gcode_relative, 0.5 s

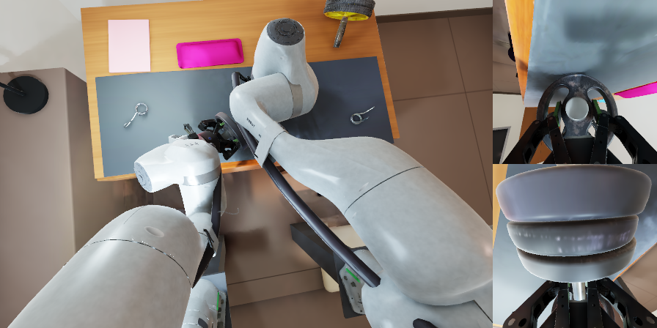R 633 17 73, -4 3 -100, -84 -54 2, 28. L 561 119 72, 38 -58 -72, 84 53 2, 64. Camera 396 136 737, 7 -8 -99, -14 -99 7

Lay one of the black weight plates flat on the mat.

T1 G91 G1 X0.4 Y-0.2 Z0.6 A0.0 B0.0 C0.0 S0.2
T2 G91 G1 X-9.2 Y17.4 Z7.9 A-0.1 B-0.4 C0.3 S22.9
